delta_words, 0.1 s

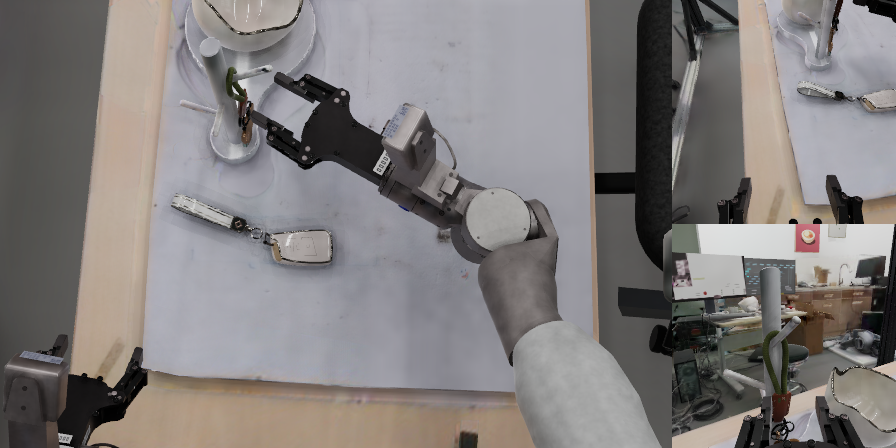R -63 948 363, -87 -7 49, 49 3 87, 41. L -240 980 105, 14 58 80, 99 1 -17, 70. Camera 1108, 0 97 24, 100 0 0

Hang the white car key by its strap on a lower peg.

R right 2 near 2 tipaway 0 open 1
